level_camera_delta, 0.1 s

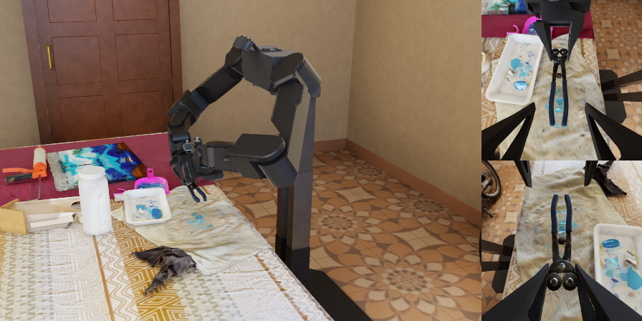R -184 704 1720, 25 73 -64, -94 2 -35, 40. L -136 657 1607, -23 77 59, 93 0 36, 77. Base. Camera 805, 0 34 94, 100 0 0

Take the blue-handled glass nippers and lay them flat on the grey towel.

R504494498498499500460 L500500500500500500501 B500500500
